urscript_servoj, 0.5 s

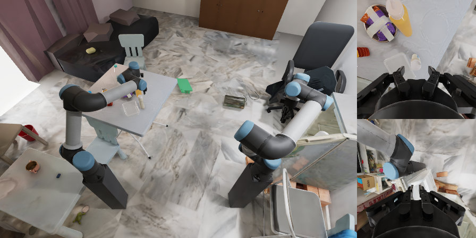R joints -226 -118 108 -63 -100 -120, 210 -688 1099, -33 8 -94, 91 -24 -34, 18. L joints -215 -61 78 -107 -90 -34, 640 324 928, 0 1 -100, 0 -100 -1, 70. Camera -540 0 2066, 62 -1 -79, -1 -100 0
servoj([-3.9509, -2.0617, 1.8892, -1.0979, -1.7487, -2.0900]) # right
rq_move(202) # right
servoj([-3.7458, -1.0618, 1.3530, -1.8616, -1.5642, -0.5997]) # left
rq_move(45) # left

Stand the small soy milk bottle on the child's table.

servoj([-3.7435, -1.0354, 1.4067, -1.9385, -1.5664, -0.5994]) # left
